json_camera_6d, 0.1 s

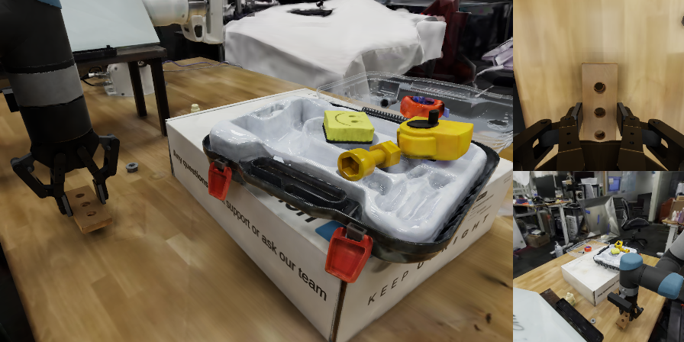R -259 41 505, 0 87 50, 78 -32 54, 38. Camera 331, -1 -86 -51
{"arm": {"position": [-0.259, 0.041, 0.505], "rotation": [-0.628, -0.387, 0.675, 0.778, -0.317, 0.542], "gripper": 0.038}}

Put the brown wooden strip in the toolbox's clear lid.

{"arm": {"position": [-0.213, -0.019, 0.475], "rotation": [-0.647, -0.381, 0.661, 0.763, -0.328, 0.557], "gripper": 0.000}}
